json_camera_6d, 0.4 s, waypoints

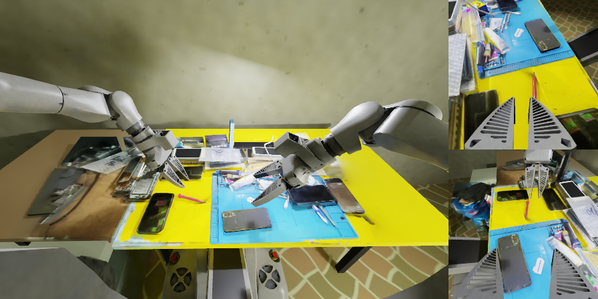R 104 124 579, -64 54 55, 18 -60 78, 104. L -156 122 688, 50 75 43, -23 59 -77, 28. Base. Camera 575, 1 -80 -61
{"right": {"position": [0.104, 0.124, 0.579], "rotation": [-0.751, -0.595, -0.285, 0.177, -0.598, 0.782], "gripper": 0.104}, "left": {"position": [-0.156, 0.122, 0.688], "rotation": [0.838, -0.284, -0.466, -0.228, 0.594, -0.771], "gripper": 0.028}, "base": [0.000, 0.000, 0.000]}

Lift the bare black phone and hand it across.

{"right": {"position": [0.104, 0.125, 0.580], "rotation": [-0.763, -0.584, -0.278, 0.176, -0.601, 0.779], "gripper": 0.105}, "left": {"position": [-0.174, 0.090, 0.730], "rotation": [0.862, -0.368, -0.349, -0.062, 0.607, -0.792], "gripper": 0.020}, "base": [0.000, 0.000, 0.000]}
